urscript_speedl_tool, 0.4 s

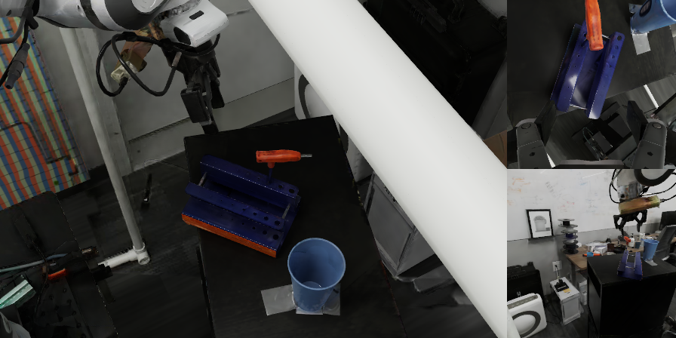R -64 804 656, 25 93 -26, -10 -25 -96, 71. Camera 1035, 0 82 57, 100 0 0

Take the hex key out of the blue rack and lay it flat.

speedl(in_tool([0.032, -0.036, 0.060, -0.36, 0.20, 0.62]), a=5)
rq_move(76)
